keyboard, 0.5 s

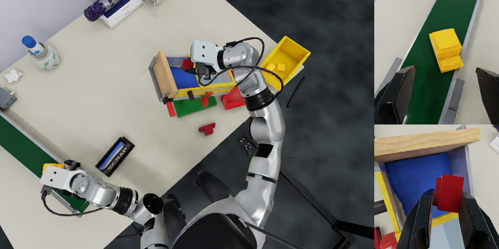R 6 577 326, -79 59 17, 4 -22 97, 23. L -382 713 41, -79 55 26, 31 0 95, 61. Camera 823, 0 96 26, 100 0 0

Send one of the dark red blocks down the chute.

R> a15 f24 x23
